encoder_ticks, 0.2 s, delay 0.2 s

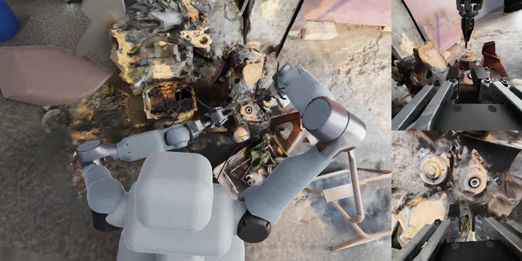R joints -102 -63 31 90 -81 16 34, 547 -320 467, 23 16 -96, -80 59 -10, 12. L joints 21 -60 44 -107 -32 15 -12, 485 -192 466, 57 -80 -16, -81 -52 -29, 18. Camera -49 -39 1575, 35 1 -94, 6 -100 1
885,1331,2401,3072,1124,2227,2431,12,2290,1366,2548,831,1679,2215,1906,18

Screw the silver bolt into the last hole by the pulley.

834,1378,2347,2969,866,1958,2488,0,2346,1490,2520,706,1686,2204,1909,19
